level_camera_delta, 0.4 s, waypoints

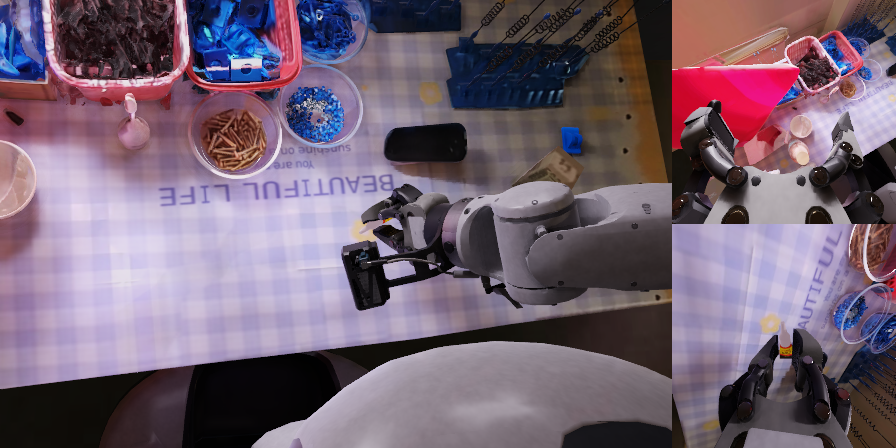R 256 780 151, -36 91 22, -37 -35 86, 17. L -249 498 204, 29 57 77, 93 2 -36, 121. Camera 846, 25 95 18, 97 -25 0

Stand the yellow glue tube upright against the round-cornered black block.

R531495519505543531493
